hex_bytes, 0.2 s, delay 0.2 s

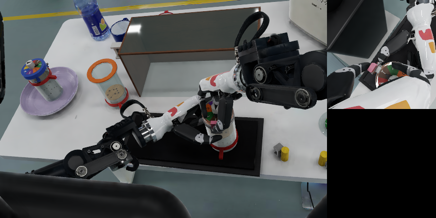R -47 566 388, -37 89 -28, -39 12 91, 37, tips -9 102 205, -9 162 210, -16 119 145, -37 124 145, -55 128 144. L -32 628 420, 87 23 -44, 45 -1 89, 65, tips -17 103 185, -14 193 188, 1 134 131, 21 141 129, 39 150 128. Camera 715, -20 77 60, 97 25 0

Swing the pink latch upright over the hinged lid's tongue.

8127D08066127F88988508008008008008128058008008008008008008008008008037FE7FF7F87FA80A00080177A7ED7E887D7F7800800800800800800800800800
